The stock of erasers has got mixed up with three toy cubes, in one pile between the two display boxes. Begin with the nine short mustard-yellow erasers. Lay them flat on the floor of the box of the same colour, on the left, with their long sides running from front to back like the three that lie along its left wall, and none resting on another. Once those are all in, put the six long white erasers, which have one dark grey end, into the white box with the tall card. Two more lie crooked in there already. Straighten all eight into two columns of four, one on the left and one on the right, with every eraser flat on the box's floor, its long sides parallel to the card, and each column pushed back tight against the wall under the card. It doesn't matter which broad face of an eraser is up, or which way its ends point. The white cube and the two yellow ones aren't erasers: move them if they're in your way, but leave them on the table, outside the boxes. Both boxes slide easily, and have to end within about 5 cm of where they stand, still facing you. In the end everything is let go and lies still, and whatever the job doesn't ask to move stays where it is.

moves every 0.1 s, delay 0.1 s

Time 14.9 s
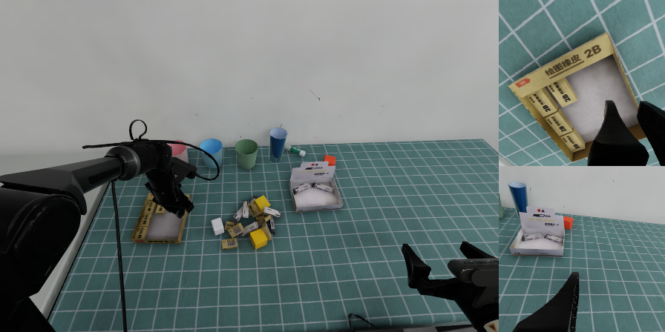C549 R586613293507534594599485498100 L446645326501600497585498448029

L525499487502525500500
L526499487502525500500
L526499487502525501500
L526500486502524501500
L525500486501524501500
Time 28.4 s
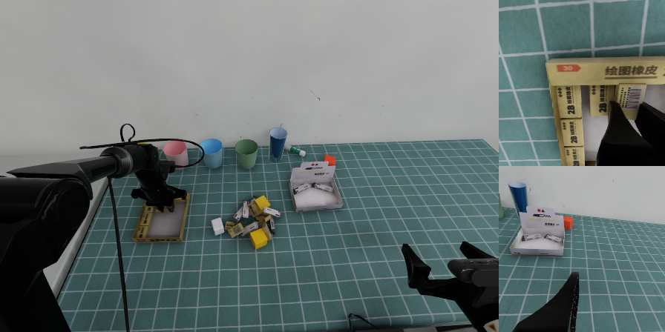C549 R586613293507534594599485498100 L436653333504600501600496497021

L500500499500500500507
L500489498
L501478497
L515475493500496501500
L528474490501492501500
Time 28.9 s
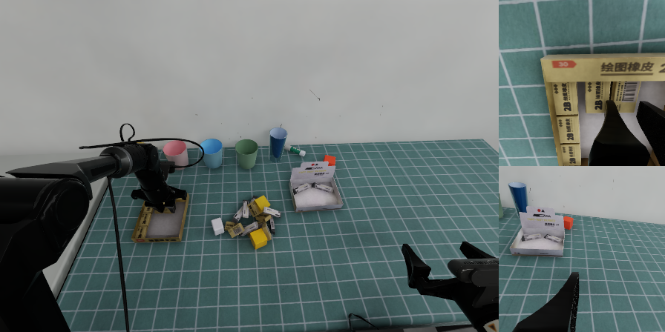C549 R586613293507534594599485498100 L437652332504600498600496498028

L528477495503491501500
L531481492503490502500
L533482489502489502500
L539482487503488502500
L530483491503491501500
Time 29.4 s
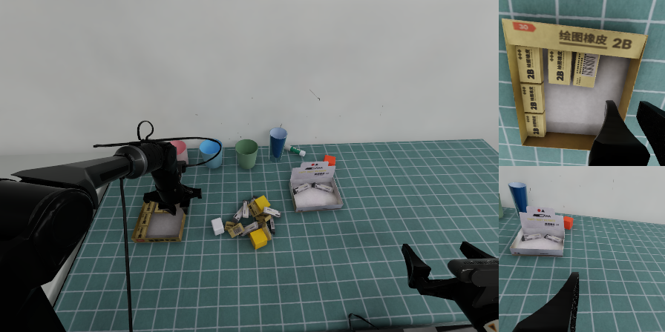C549 R586613293507534594599485498100 L450647328503600498599497512028

L530484491503491502500
L532483490503490502500
L534482489503489502500
L531482492503490501500
L525482495504493501500
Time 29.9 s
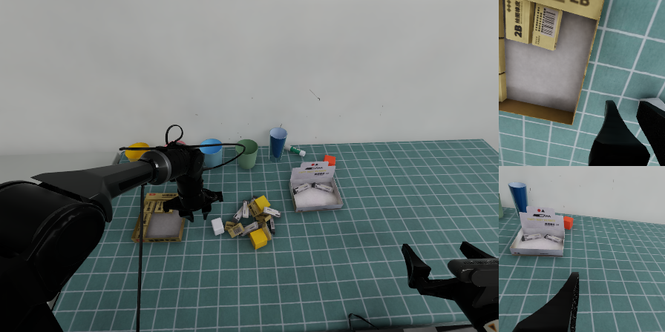C549 R586613293507534594599485498100 L465645321501600497596500527028

L521483498504495500500
L518483500504497500500
L516484501504498500500
L513485502504499500500
L512486502504499500500
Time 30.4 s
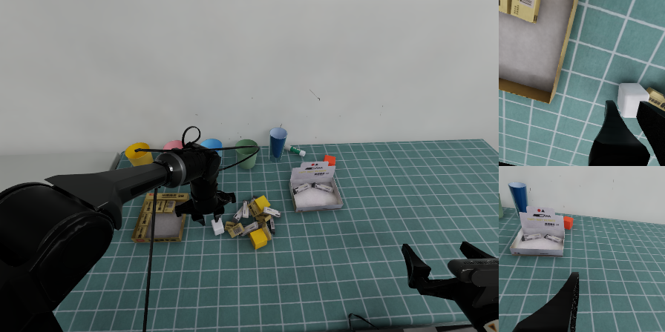C549 R586613293507534594599485498100 L471644319500600497595501531028

L511486502504499500500
L510487502504499500500
L510487502504499500500
L507488503504499500500
L505488504504500500500
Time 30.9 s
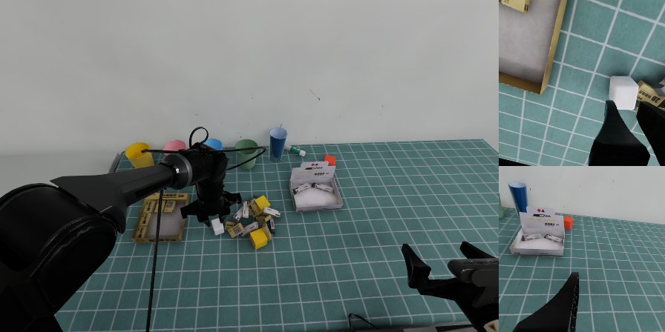C549 R586613293507534594599485498100 L474643318500600497594501533028

L503489504504500500500
L503489504503500500500
L503489505503500500500
L503489505504501499500
L502490504503501499500
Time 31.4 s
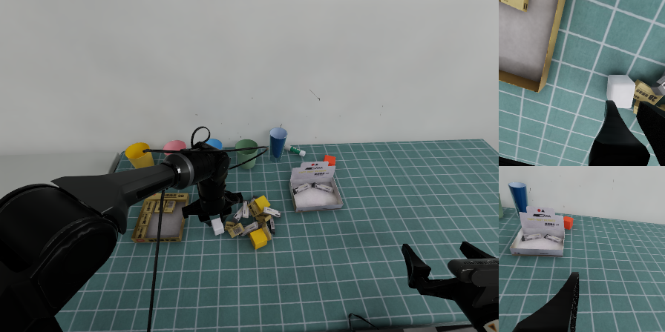C549 R586613293507534594599485498100 L475642318499600498594501533028

L501493502
L501495502
L501497501
hold
hold
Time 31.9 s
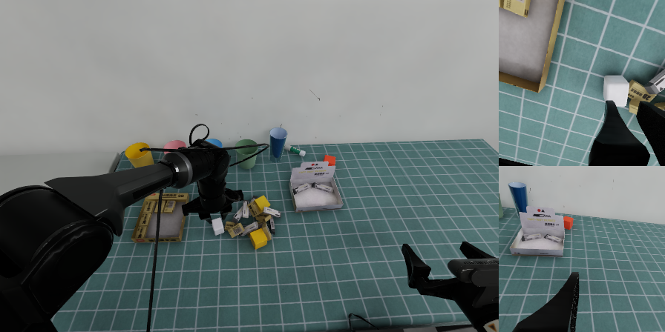C549 R586613293507534594599485498100 L475640319500600500594500533028

hold
hold
L499509500500499500519
L499516501499499499519
L499521501499499499510
L499523500
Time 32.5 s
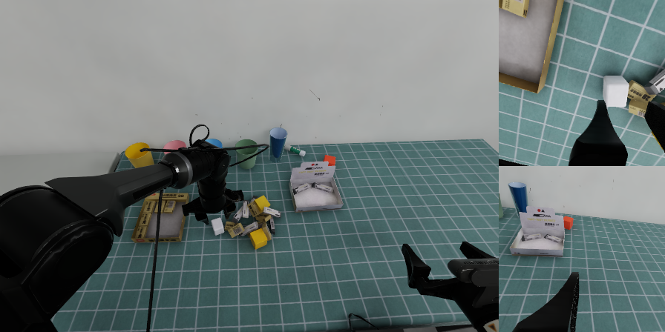C549 R586613293507534594599485498100 L476641319500600500594500533046

L498522499
L498519499498498499500
L498517499
L497516499498498499500
L498517498498498499500
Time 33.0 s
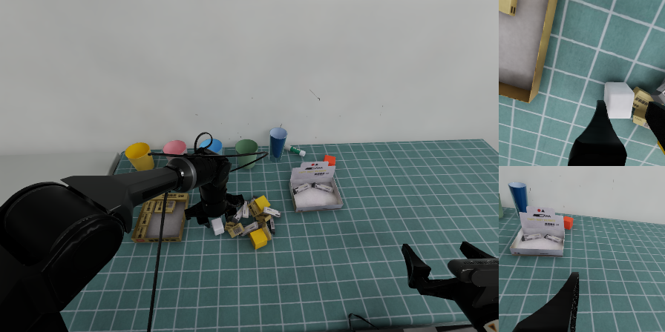C549 R586613293507534594599485498100 L476646320500600500594499533046

L498516498498498499500
L498513498
L498510498
L498509498
L498508498
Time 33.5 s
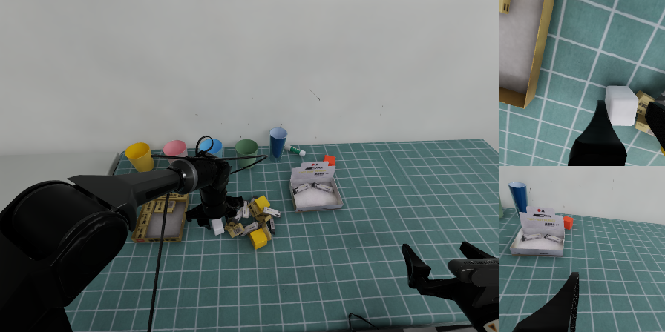C549 R586613293507534594599485498100 L476649320501600500594499534046

L498507498
L499504499
hold
hold
hold
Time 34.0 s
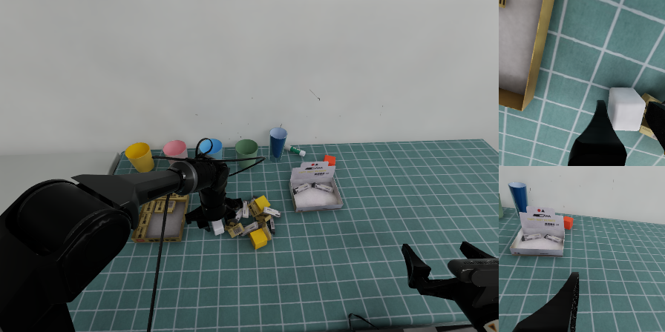C549 R586613293507534594599485498100 L475651319501600499594499535046

hold
L500500500500500500472
L500500500500500500472
L500500500500500500485
L499500500500500500492
L499500499500500500492
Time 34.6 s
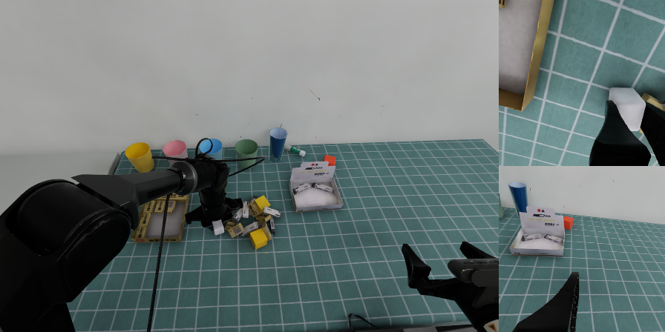C549 R586613293507534594599485498100 L475651319502600499594499535027

L500500499500500500492
L498491499
L496482498
L486482493497500499490
L478486488494500498490
L481492489495500499490
L483496489495500499490
L484498490496501499490
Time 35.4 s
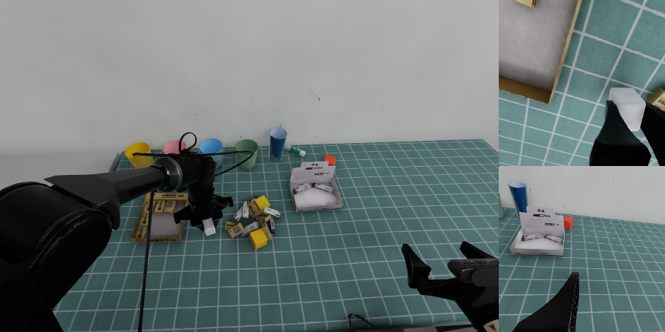C549 R586613293507534594599485498100 L469647317503600494594499535027

L485498490497501499490
L486498491497501499490
L490497493
L494499496
L498502499
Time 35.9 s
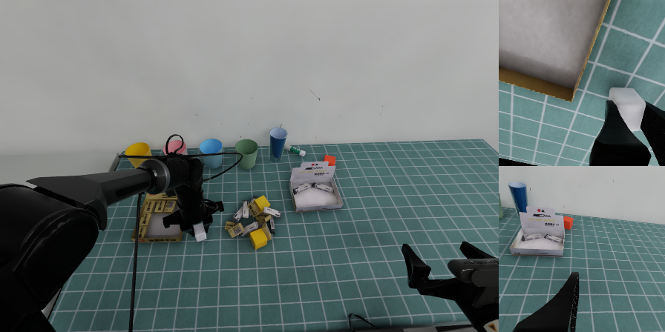C549 R586613293507534594599485498100 L464648313504599490594500534027

L500504501
L501506501
L501507501
L501505500
L501502501
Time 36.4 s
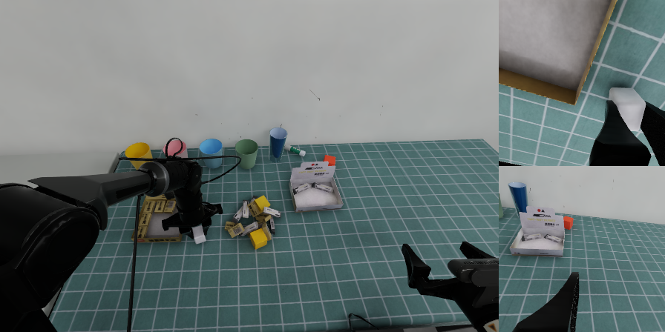C549 R586613293507534594599485498100 L463650313504599490594500534027

hold
hold
hold
L501499501500500500514
L501499501500500500511
L502481501500498500507
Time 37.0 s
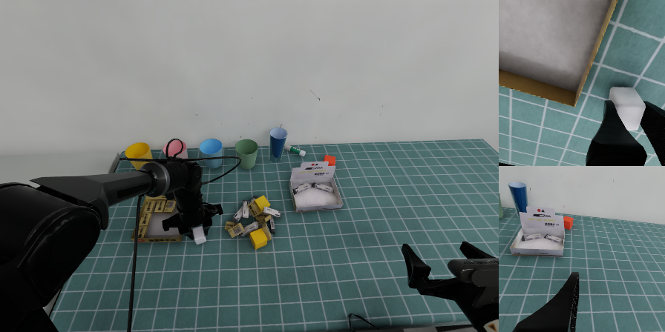C549 R586613293507534594599485498100 L463650313504599490594500534034

L502463503500497499500
L505465502500490497500
L508476500500483495500
L510489499500478494500
L511494499500477494500
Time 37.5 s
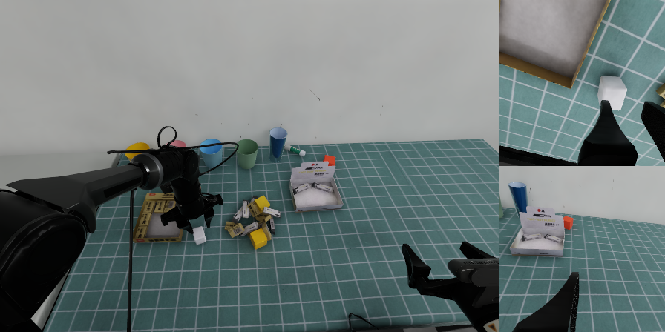C549 R586613293507534594599485498100 L465642314509599490590496544038

L511496499500477494500
L511497500500476494500
L511497500500476493500
L511497500501476493500
L512497500501476493500
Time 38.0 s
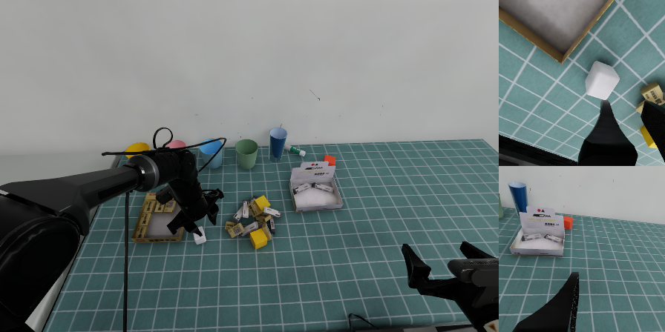C549 R586613293507534594599485498100 L471642313519598494572491569038

L512496501501476494500
L512496501500476494500
L512496500500476493500
L512497500500477493500
L513497499501477493500
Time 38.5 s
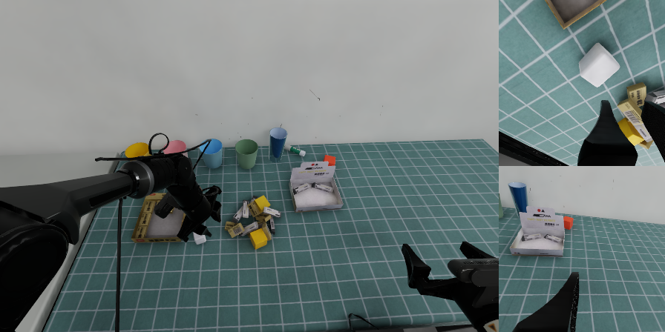C549 R586613293507534594599485498100 L475642314528596501545486588038

L513497500501477493500
L514496499501477493500
L515496499500477493500
L515496499500477493500
L514497499500477493500
